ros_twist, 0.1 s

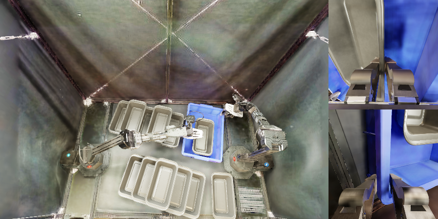R 305 -383 79, 14 48 -87, 13 86 50, 18. L 161 -191 45, 22 -43 -87, 17 90 -40, 2. Camera -237 15 1239, 44 0 -90, 2 -100 1

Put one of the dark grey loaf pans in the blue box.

right_twist: {linear: {x: 0.000, y: 0.000, z: 0.000}, angular: {x: 0.00, y: 0.00, z: 0.00}}
right_gripper: {position: 0.000}
left_twist: {linear: {x: -0.012, y: 0.008, z: -0.053}, angular: {x: 0.10, y: 0.01, z: -0.02}}
left_gripper: {position: 0.000}
